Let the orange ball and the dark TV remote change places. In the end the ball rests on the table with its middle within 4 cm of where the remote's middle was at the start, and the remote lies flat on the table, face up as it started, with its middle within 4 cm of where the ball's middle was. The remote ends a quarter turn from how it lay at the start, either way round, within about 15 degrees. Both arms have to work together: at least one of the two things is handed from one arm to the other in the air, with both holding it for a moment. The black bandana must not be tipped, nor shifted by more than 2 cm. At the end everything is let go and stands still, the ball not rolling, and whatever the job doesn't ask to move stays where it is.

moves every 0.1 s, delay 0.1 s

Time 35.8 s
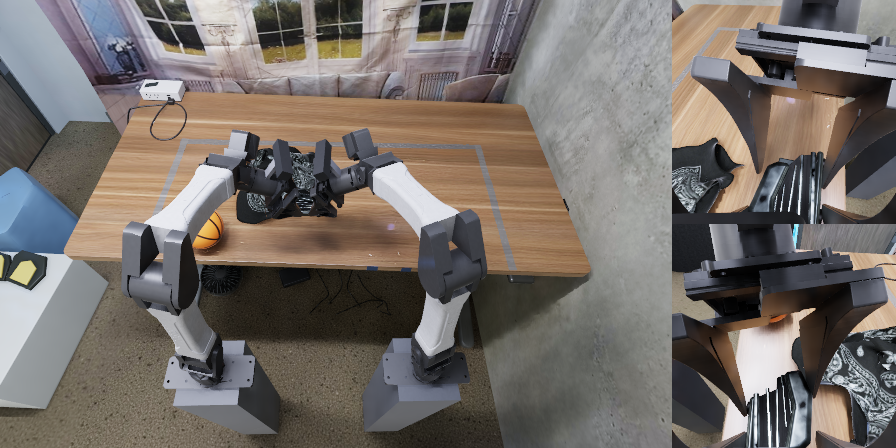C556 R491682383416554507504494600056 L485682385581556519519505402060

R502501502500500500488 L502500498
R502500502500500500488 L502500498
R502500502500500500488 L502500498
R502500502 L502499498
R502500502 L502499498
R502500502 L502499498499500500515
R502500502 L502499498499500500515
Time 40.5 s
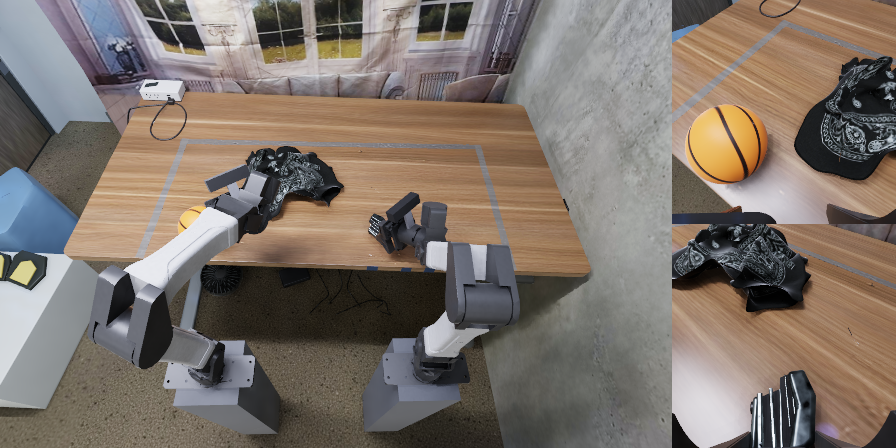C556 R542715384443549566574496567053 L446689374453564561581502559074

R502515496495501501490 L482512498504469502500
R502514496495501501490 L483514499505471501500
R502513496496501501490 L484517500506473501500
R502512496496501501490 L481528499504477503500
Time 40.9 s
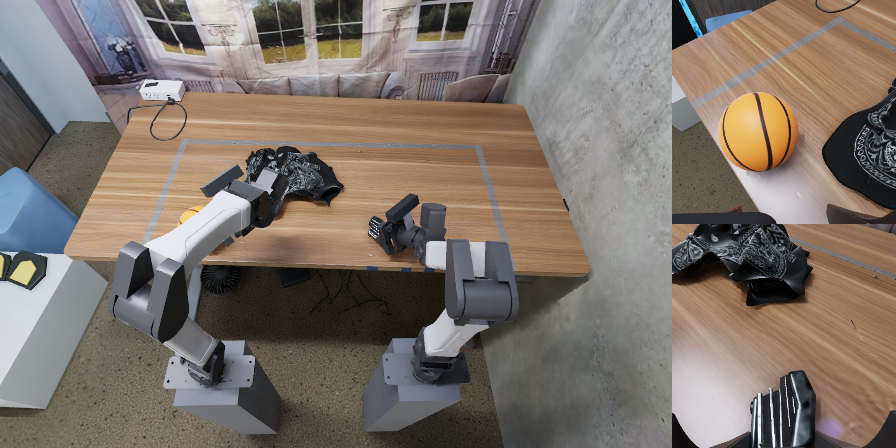C556 R542717383443550565574497567053 L442692372438564545562504579074

R502513496496501501490 L479538496501480504500
R502512496496501501490 L482533494499487505500
R502511496496501501490 L483540492498492505500
R502511497496501501490 L483545492497495505500
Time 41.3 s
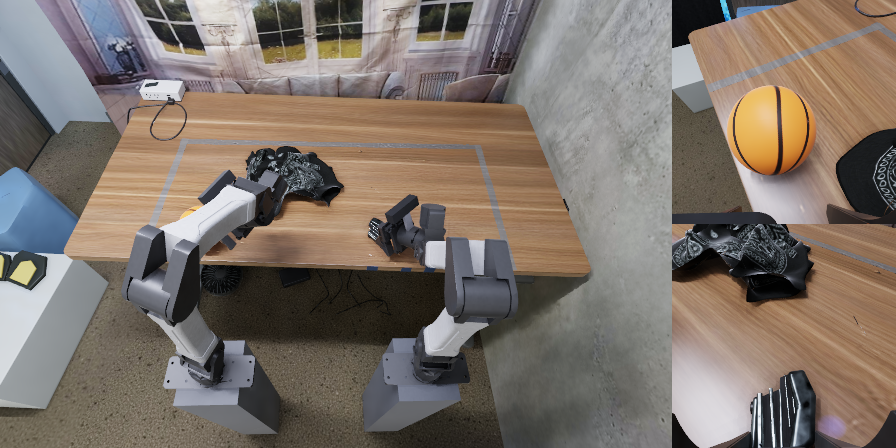C556 R542718383443551564574498567053 L439698374432564537547499588074

R502511497496501501490 L481545488493496506500
R502511496496501501490 L481543485491497507500
R502511497496501501490 L484539486492499506500
R502511497496501501490 L485537486492500506500
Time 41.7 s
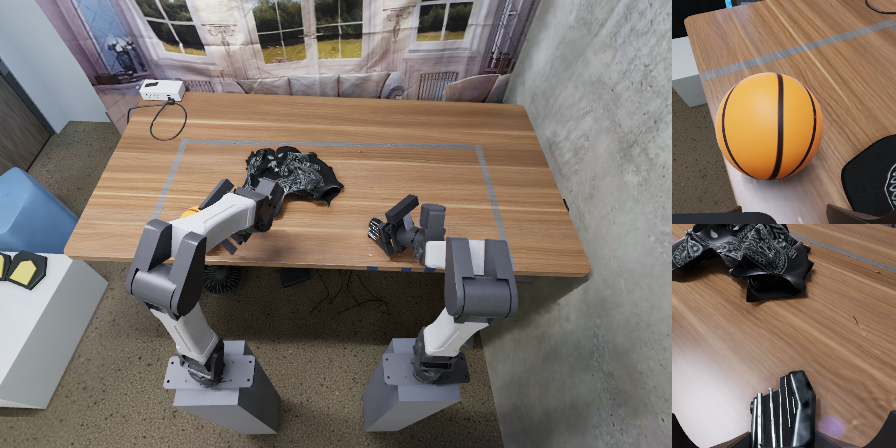C556 R542718383443551564574498567053 L437707376432563536544496590074

R502511497496501501490 L485535483491500506500
R502511497496501501490 L486532482491500506500
R502511497496501501490 L487530482491500506500
R502510496497501500490 L488527482491500506500
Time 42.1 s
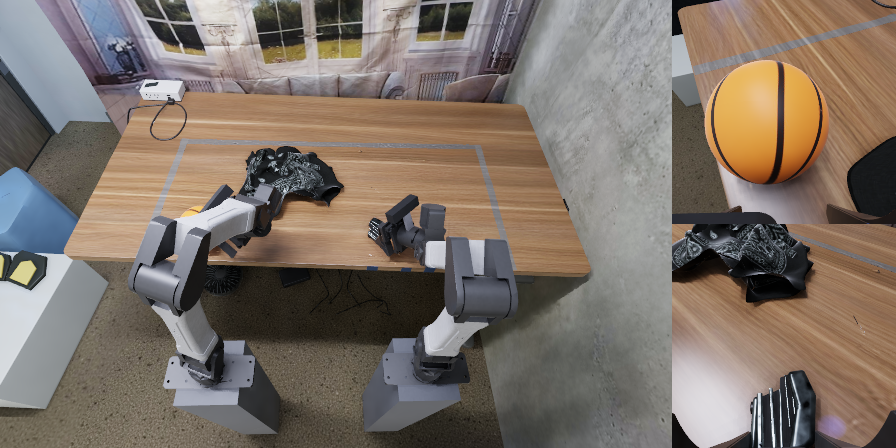C556 R542718383442551564574499567053 L435712376432563536544495590074

R502508497 L489521484492500506500
R502507497 L491516485493500505500
R502506497498501499490 L492512487495500505500
R502505498 L492511488495499505500
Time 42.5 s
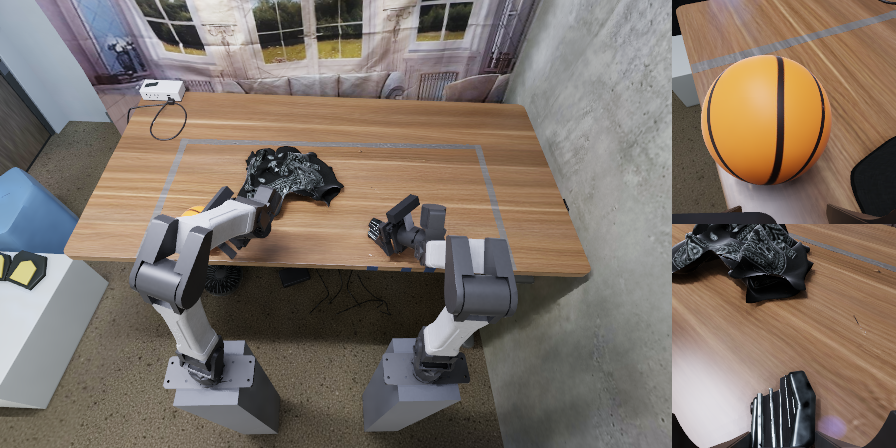C556 R541719383442551564574500567053 L435713376432563536544496590074

R502505497 L492511488495499505500
R502505498 L492511488495499505500
R502505498 L492511488495500505500
R502505498 L492511488495500505500
R502505497 L492511488495499505500
R502505498 L492511488495499505500
R502505498 L492511488495499505500
R502505498 L492511488495500505500
R502505498 L492511488495500505500
R502505498 L492511488495499505500
R502505498 L492511488495499505500
R502504498 L492511488495499505500
R501504497 L492511488495500505500
R501504498 L492511488495500505500
R501504498 L492511488495499505500
R501504498 L492511488495499505500
R501504498 L492511488495499505500
R501499499501500499514 L482511490495500505500
R501493501503500499505 L472511492495500504500
R501493500503500499513 L464512493494500505500
R500491502504499500500 L463513490491502505500
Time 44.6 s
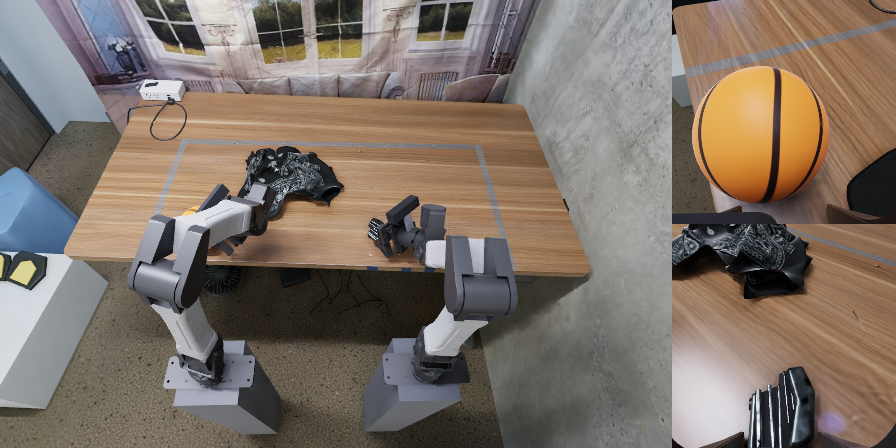C556 R542719383443552564575500566062 L431713379431562537542493590074

R499491501504499501514 L466515493490503505500
R496491500503498501507 L467517495489503505500
R496477502507498501506 L468516497489503504500
R497463504512498501500 L469515499490502504500
